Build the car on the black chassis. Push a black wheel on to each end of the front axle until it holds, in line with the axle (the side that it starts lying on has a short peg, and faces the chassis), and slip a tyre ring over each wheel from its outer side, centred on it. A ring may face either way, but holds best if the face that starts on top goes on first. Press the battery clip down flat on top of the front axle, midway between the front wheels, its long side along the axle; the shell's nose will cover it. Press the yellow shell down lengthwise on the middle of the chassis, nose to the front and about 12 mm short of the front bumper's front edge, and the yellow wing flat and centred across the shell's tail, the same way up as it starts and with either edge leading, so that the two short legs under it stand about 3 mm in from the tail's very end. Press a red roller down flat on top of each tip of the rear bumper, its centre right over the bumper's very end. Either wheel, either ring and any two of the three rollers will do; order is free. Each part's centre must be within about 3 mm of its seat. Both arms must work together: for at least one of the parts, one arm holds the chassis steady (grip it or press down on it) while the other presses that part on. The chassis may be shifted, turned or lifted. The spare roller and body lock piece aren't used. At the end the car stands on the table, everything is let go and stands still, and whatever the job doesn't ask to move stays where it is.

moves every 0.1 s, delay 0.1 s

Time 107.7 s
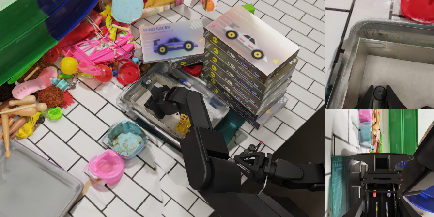C559 R551766363405500530500400500035e673759363 L483780422440573534551501586014e522727335

L509447500504509502490e468495478
L518444492503514502490e461494470
L522452488505516503490
L527464487505513502490
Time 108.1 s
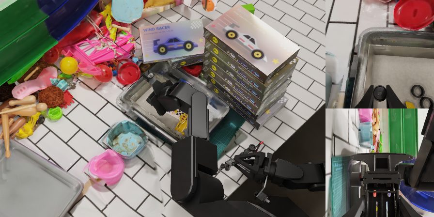C559 R551766363405500530500400500035e673759363 L486765417444573540560502580014e511726327

L534477484503513500490
L528489489502510500490
L523492484502508500490
L525492480501509500490
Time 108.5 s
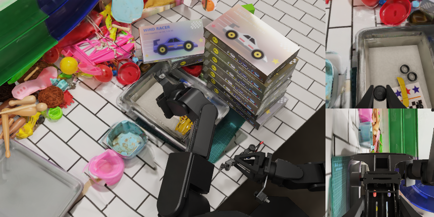C559 R551766363405500530500400500035e673759363 L495757410449571549570501571014e503727316

L531491475501511500490
L523495483501508499490
L524493484501509499490
L528492480501510499490
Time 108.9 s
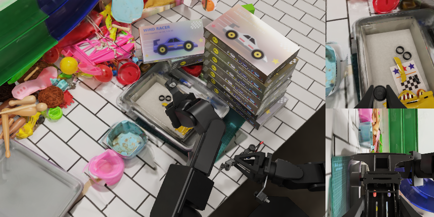C559 R551766363405500530500400500035e673759363 L503755403455571554577500564014e500728310

L531492474501511500490e494507478
L523496482501508500490e498507485
L525496483501508499490
L526493479500509499490
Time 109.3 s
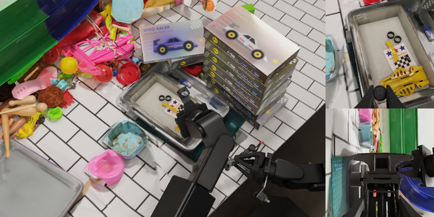C559 R551766363405500530500400500035e673759363 L512753394461571559584501554014e497729302

L530491474501511499490
L522494482501508499490
L523495482501508499490
L526493479501509500490
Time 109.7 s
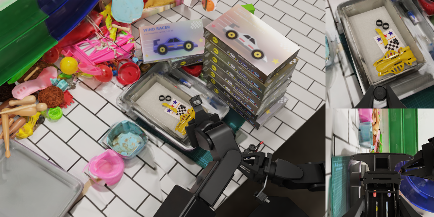C559 R551766363405500530500400500035e673759363 L519751387468570563589500545014e495729298

L531493472500511499490
L523495481500508499490
L522493482501508500490
L525493478501509500490
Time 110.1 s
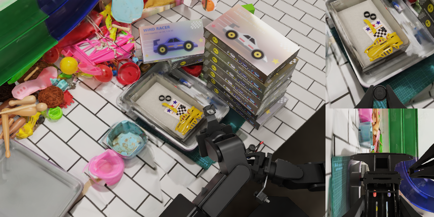C559 R551766363405500530500400500035e673759363 L529748378475570567594501534014e494729293

L531494472500511499490
L523496480500508498490
L522497482500508499490
L521499481500507500490e497497497
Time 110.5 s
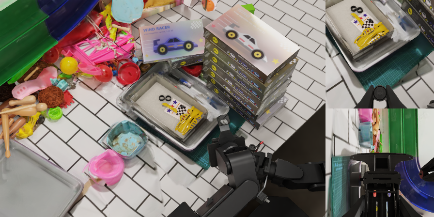C559 R551766363405500530500400500035e673759363 L537747370482570569597501525014e493729291

L523501479500508499490e497497497
L517499485500507499490
L510500490501504500490
L508505493
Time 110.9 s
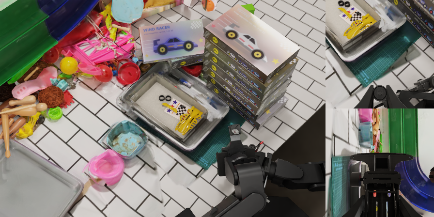C559 R551766363405500530500400500035e673759363 L543747364488570571599501516014e493729289

L509509492499502499490
L508508493
L505506495500502499490
L505504497
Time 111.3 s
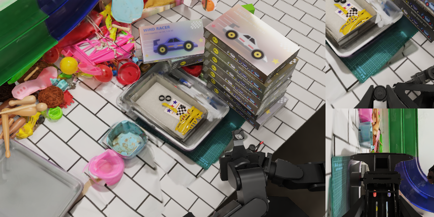C559 R551766363405500530500400500035e673759363 L546750362489570571599501514014e494731288

L503507496
L503506498
L502509498
L501508499
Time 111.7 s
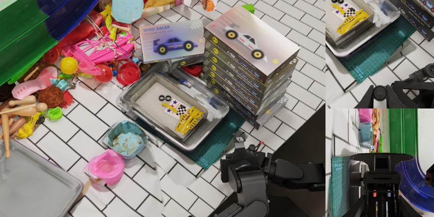C559 R551766363405500530500400500035e673759363 L546751361490569572599500513014e494732286

L500506499
L499503500
L500503500
L499503500
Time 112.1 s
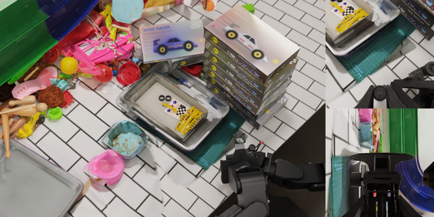C559 R551766363405500530500400500035e673759363 L547752361491569571599500513014e494732285

L499502500
hold
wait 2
L500503500
L501506500
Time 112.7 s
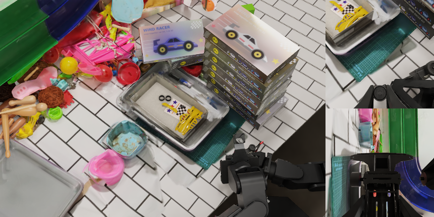C559 R551766363405500530500400500035e673759363 L547753361491570571599500513014e494732285

L501509499
L501509499
L500508499
L500508499
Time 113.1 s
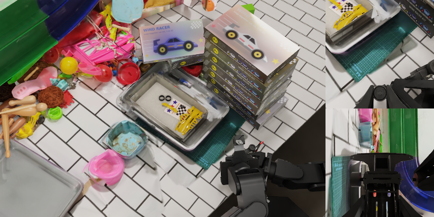C559 R551766363405500530500400500035e673759363 L547756361491570571599500513014e495734284

L500508499
L500509499
L499510499
L499510499
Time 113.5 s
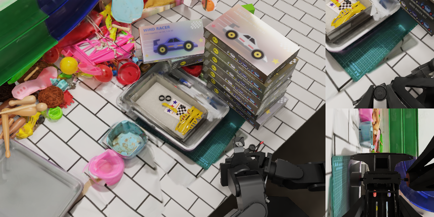C559 R551766363405501531499400500035e673759363 L547758361491569572599499513014e496734283

L498509499
R499498500 L498507499
R499498500 L498503500
R499498500 L498503500
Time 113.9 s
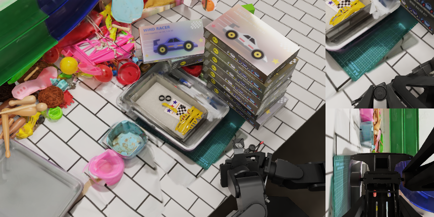C559 R551766363405501530499400500035e673759364 L547759361491569571599500513014e496735282

R499498500 L498502500
L498503500
L498503500
L498503500
L498502500
L499502500
L499502500
R500498500
R500498500
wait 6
L499501500500500501515
L499501500500500501515
L499502500499500500513
R500503500
R500502500
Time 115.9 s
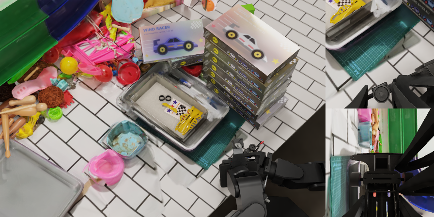C559 R551765363405500530500400500035e673759364 L547760361491570571599500513026e496735282

R500502500 L501498500
R500502500
R500502500 L501498500
R500502500 L501498500
R500502500 L501498500
L500498500
L500498500
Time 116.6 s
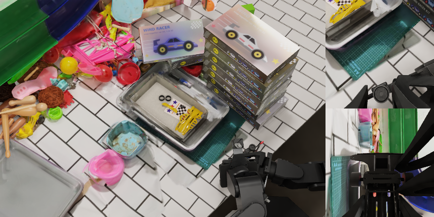C559 R551766363405500530500400500035e673759364 L547761361491570570599500513027e496735282

L500497501
L501498500
L501498500
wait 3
L500494501
L500490501
L500479502
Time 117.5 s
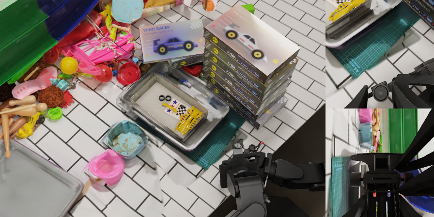C559 R551766363405500530500400500035e673759364 L547761360491572569599500513027e496735282

R500502500 L499468505
R501503500 L492462520504497500521
R501503500 L484464531503494500521
R502505499 L475475542504492501513
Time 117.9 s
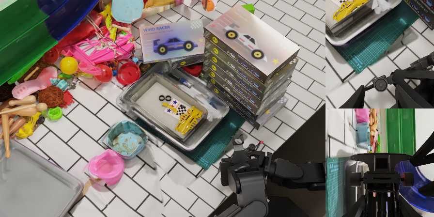C559 R550764363405499530501400500035e672760364 L546753360491575566599499515040e494731287

R503506498 L471490543503492502500
R502505499 L477506536499492500500
R502504499 L487504526499495500500
R502503499 L484501528501495501500
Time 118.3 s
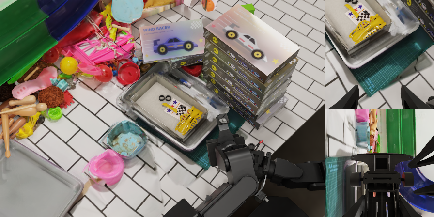C559 R550764363405499530501400500035e672760364 L536751372484575564597499525047e493728293

R502502499 L482502532501495500500
R502502499 L477504538500493500500
R502502499 L484501528500495500500
R502502499 L484500528500495500500
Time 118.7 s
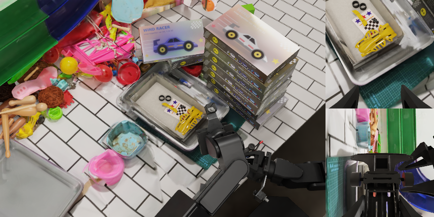C559 R550765363405499530501400500035e672760364 L529754382480576562595499531047e494728297

L482502531500494499500
L477502538500493500500
L484500528500495500500
L483501527500495500500
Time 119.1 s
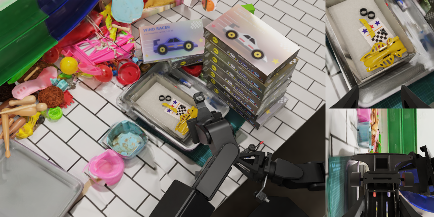C559 R551765363405500530500400500035e673759364 L523756391477577559593499538047e496727302

L482503531500494500500
L478503538499492500500
L486501528500495500500
L484500527500495500500
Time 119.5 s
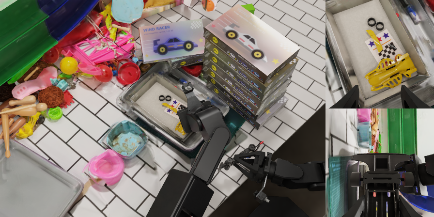C559 R551765363405500530500400500035e673759364 L516758401473579555589499545047e498726308

L482504529499495499500
L477503537499493500500
L485499528500495500500
L485502526499495500500
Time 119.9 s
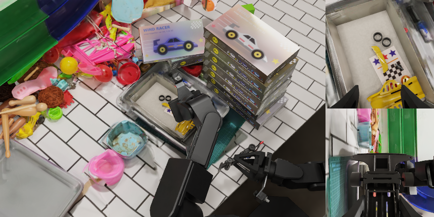C559 R551765363405500530500400500035e673759364 L508761411469580552586500551047e501724316

L482504530499494499500
L478504536499492499500
L485499527500495500500
L485504523499495499500
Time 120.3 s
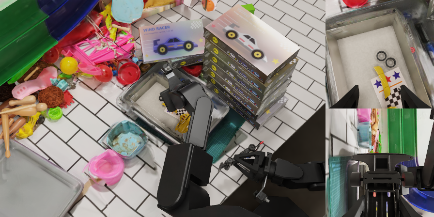C559 R551765363405500530500400500035e673759364 L502763420467581549583500556047e505722323

L486508523499495499500
L486507525498494499500
L493503520499496499500
L494505513500496500500
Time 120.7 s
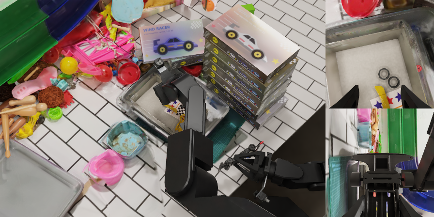C559 R551765363405500530500400500035e673759364 L496767427466582545579500561047e509719330

L496509509
L499509508499498499500
L502506508
L503503510
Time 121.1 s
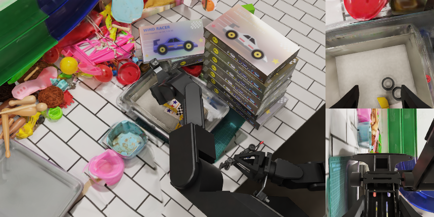C559 R551765363405500530500400500035e673759364 L493771429464583543577501564047e512718334

L503499509
L503500507
L504500507
L506502507
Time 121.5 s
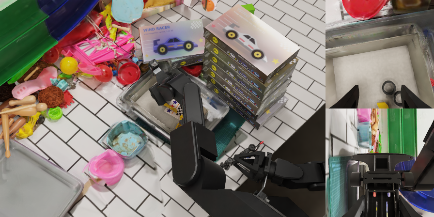C559 R551765363405500530500400500035e673759364 L492774429464583542577501564047e514718335

L507500507
L507499506
L507498506
L507498506
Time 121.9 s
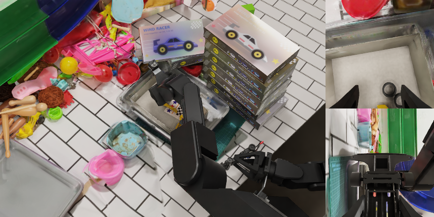C559 R551765363405500530500400500035e673759364 L492774430464583542577501564047e515718336

L506497505
L503497503
L499498501
L499498501
